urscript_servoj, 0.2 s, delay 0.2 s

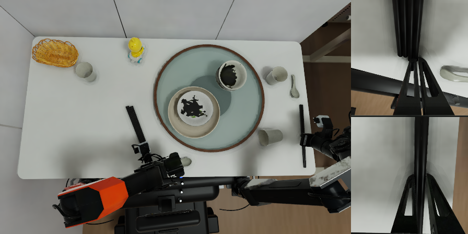R joints -55 108 -60 27 17 -51, 216 -578 12, 38 -3 -92, -6 -100 1, 12. L joints -74 113 -72 48 2 -93, 94 46 12, 5 1 -100, 37 -93 1, 3. Camera 150 7 853, 17 -5 -98, -1 -100 5
servoj([-0.9596, 1.8921, -1.0462, 0.4744, 0.2997, -0.8912]) # right
rq_move(222) # right
servoj([-1.2863, 1.9689, -1.2510, 0.8356, 0.0336, -1.6302]) # left
rq_move(245) # left

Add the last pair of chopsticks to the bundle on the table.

servoj([-0.8978, 1.7569, -1.1820, 0.7435, 0.2930, -0.8643]) # right
rq_move(255) # right
servoj([-1.2685, 1.8357, -1.3135, 1.0261, 0.1374, -1.5522]) # left
rq_move(247) # left
